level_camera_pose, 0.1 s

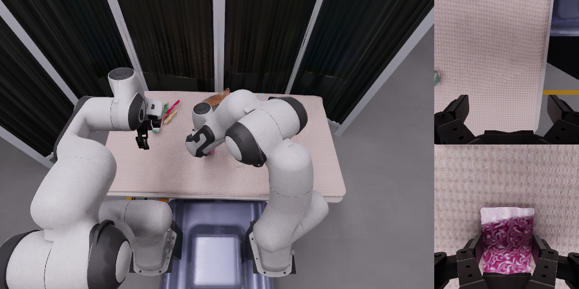R -64 1078 587, 1 100 0, -7 0 -100, 52. L -279 813 490, -2 100 -5, 1 -5 -100, 85. Camera 1101, -1 87 49, 100 1 0
R484769397501600500493500400052 L430703372498600495501495400085

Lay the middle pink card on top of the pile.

R484770397500600500494500400040
